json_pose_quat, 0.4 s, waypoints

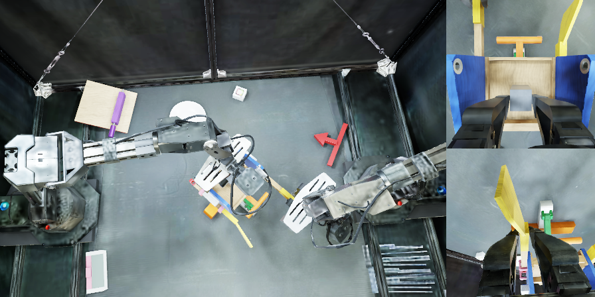R -30 -182 150, 19 14 -97, -69 72 -3, 12. L 31 -25 188, -19 -20 -96, -69 72 -1, 28. Camera -160 -4 981, 32 -1 -95, -7 -100 -1
{"right": {"position": [-0.030, -0.182, 0.150], "rotation": [0.117, -0.372, 0.920, 0.029], "gripper": 0.012}, "left": {"position": [0.031, -0.025, 0.188], "rotation": [0.128, 0.369, -0.919, 0.057], "gripper": 0.028}}

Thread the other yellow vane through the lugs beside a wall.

{"right": {"position": [-0.021, -0.173, 0.149], "rotation": [0.121, -0.371, 0.920, 0.031], "gripper": 0.000}, "left": {"position": [0.030, -0.024, 0.188], "rotation": [0.129, 0.370, -0.918, 0.056], "gripper": 0.000}}
